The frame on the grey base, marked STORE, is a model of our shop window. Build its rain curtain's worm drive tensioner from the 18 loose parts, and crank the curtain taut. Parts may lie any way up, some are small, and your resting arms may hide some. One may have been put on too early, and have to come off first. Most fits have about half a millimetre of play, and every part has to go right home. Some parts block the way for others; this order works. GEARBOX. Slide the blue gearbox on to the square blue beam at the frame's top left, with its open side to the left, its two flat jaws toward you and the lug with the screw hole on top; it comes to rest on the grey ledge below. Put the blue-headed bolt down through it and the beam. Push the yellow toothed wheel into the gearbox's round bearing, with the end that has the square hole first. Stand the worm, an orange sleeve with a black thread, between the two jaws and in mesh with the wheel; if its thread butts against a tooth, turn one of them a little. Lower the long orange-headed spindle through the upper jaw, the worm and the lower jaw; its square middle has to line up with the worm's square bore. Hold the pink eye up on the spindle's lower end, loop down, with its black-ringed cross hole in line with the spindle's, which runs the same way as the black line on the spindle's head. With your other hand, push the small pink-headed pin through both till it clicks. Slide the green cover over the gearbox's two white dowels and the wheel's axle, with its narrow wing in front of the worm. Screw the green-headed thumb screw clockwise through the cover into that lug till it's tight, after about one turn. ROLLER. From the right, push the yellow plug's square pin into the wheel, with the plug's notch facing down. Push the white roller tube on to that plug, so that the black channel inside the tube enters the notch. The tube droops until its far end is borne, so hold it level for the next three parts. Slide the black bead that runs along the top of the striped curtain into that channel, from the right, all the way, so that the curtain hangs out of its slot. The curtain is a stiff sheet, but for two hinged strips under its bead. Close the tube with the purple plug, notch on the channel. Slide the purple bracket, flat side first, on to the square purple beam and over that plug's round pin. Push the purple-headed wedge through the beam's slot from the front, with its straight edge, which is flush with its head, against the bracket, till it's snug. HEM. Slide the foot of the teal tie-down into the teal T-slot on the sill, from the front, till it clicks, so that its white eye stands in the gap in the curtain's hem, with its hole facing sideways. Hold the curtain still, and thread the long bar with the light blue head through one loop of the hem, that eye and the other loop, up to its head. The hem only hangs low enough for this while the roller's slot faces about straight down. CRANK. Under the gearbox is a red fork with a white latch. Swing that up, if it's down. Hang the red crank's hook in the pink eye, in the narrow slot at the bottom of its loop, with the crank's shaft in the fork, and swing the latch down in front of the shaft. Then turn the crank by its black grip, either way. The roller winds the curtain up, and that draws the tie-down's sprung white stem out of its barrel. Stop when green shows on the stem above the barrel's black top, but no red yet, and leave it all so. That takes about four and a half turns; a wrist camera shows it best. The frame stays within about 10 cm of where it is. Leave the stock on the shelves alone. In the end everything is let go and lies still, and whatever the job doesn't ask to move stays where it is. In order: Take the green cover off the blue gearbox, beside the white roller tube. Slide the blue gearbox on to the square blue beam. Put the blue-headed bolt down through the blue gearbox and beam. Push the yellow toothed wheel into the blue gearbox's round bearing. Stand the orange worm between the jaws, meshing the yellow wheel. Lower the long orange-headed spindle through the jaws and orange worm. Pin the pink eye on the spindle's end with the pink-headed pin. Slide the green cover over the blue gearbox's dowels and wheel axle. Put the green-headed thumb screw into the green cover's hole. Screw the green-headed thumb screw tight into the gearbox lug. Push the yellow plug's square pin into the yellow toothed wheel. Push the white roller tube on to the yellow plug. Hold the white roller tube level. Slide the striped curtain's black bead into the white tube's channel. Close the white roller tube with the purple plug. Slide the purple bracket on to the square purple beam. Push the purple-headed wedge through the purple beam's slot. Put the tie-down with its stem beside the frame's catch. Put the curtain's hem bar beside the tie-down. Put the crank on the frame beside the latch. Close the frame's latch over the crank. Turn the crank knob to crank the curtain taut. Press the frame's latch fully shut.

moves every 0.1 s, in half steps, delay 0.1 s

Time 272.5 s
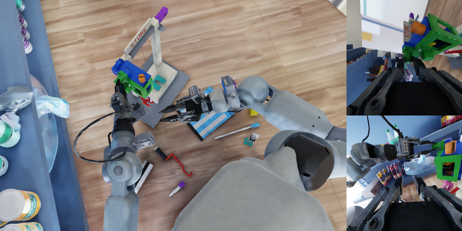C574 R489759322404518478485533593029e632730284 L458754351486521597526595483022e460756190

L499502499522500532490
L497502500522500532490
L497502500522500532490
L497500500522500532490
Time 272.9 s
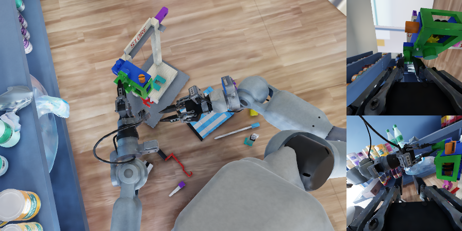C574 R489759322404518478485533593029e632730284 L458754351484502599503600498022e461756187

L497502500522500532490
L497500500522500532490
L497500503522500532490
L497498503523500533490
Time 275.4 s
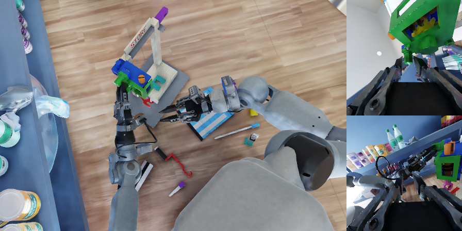C574 R489759322404518478485533593029e632730284 L459755351496460591452581533033e460756196

hold
hold
L497500503493500490500
L496498507488500478500
L498492504488500476500
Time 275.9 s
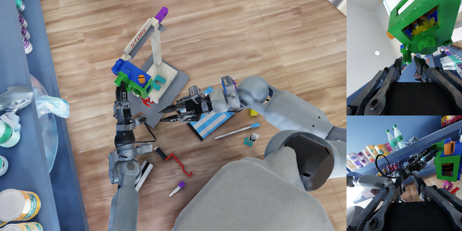C574 R489759322404518478485533593029e632730284 L458755352493465593458586529033e460756195

L498490504487500477500
L496492504485500475500
L497490506487500474500
L500492503493500484500
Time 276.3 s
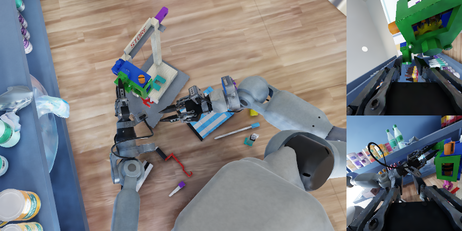C574 R489759322404518478485533593029e632730284 L457754354487476596473594519033e461756192

L501494499
hold
L501504499
hold
L501502499500500500468
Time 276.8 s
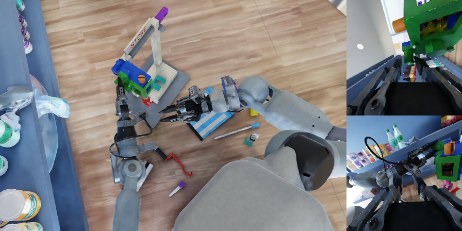C574 R489759322404518478485533593029e632730284 L457754354487477596475595519033e461756192

L500502500500500500468
L500500500500500500479
L500500500500500500479
L500500500500500500479
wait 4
L500498500508500512490
L500498500516500523490
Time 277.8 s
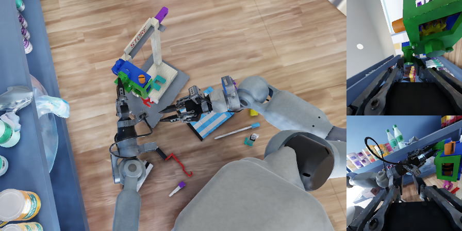C574 R489759322404518478485533593029e632730284 L457754354487475596473594521023e461756193

L500498500519498529490
L500498500519498529490
L500496500520500528490
L500496500522500529490
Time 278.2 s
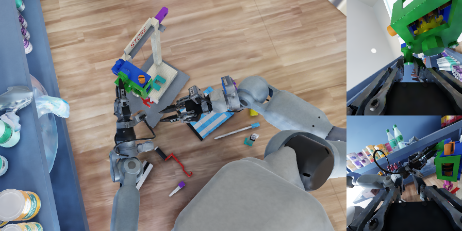C574 R489759322404518478485533593029e632730284 L457754353493460592456583533024e461756198

L499496501520500530490
L499496501520500530490
L500496503520500530490
L500496503522498529490
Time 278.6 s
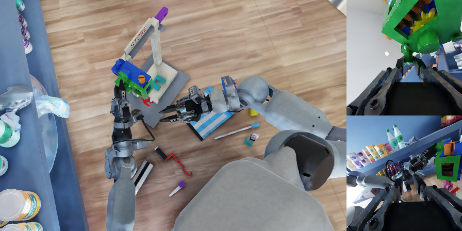C574 R489759322404518478485533593029e632730284 L458754353503447585440567544025e461756206

L500494503522500529490
L500494503519500529490
L498494504512500519490
L498494504505500506490
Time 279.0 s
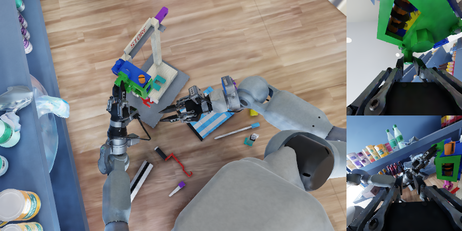C574 R489759322404518478485533593029e632730284 L458753353513439578430550551024e461755215

L497494503
L497494503
L498494504
L498494504
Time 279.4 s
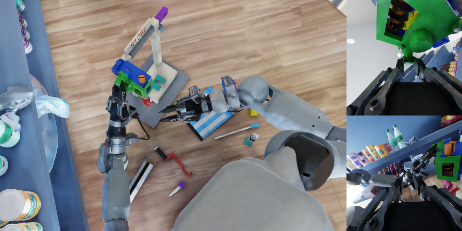C574 R489759322404518478485533593029e632730284 L458753353513438578430550551024e461755217

L499494501
L499496501
L499496501
L499496501
L499496501
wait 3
L500498500500500500514
L500500500500500500510
L501500499500500500508
